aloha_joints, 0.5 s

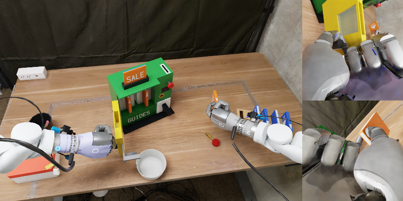R joints -3 -84 -97 -111 -127 -23 0, 569 -285 134, 97 -24 -7, -24 -97 -5, 9, tips -57 -152 226, -55 -169 227, -30 -142 132, -9 -145 129, 10 -152 121. L joints -67 73 160 -109 109 12 45, 478 173 164, 83 -28 -48, -32 -95 1, 0, tips -47 169 208, -48 176 211, -24 157 120, -4 160 116, 15 165 107. Camera 35 94 876, 62 -11 -77, -18 -98 0
[-1.163, 1.282, 2.794, -1.898, 1.911, 0.206, 0.791, 0.00, -0.047, 0.169, 0.208, -0.048, 0.176, 0.211, -0.024, 0.157, 0.120, -0.004, 0.160, 0.116, 0.015, 0.165, 0.107, -0.051, -1.459, -1.687, -1.929, -2.213, -0.396, -0.005, 0.10, -0.057, -0.152, 0.226, -0.055, -0.169, 0.227, -0.030, -0.142, 0.132, -0.009, -0.145, 0.129, 0.010, -0.152, 0.121]

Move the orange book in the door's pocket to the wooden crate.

[-1.160, 1.284, 2.801, -1.892, 1.912, 0.199, 0.790, 0.00, -0.047, 0.169, 0.208, -0.049, 0.176, 0.211, -0.024, 0.157, 0.120, -0.004, 0.160, 0.116, 0.015, 0.166, 0.107, -0.187, -1.482, -1.730, -1.761, -2.425, -0.712, 0.157, 0.00, -0.057, -0.151, 0.226, -0.055, -0.168, 0.227, -0.030, -0.142, 0.132, -0.009, -0.145, 0.129, 0.010, -0.152, 0.121]
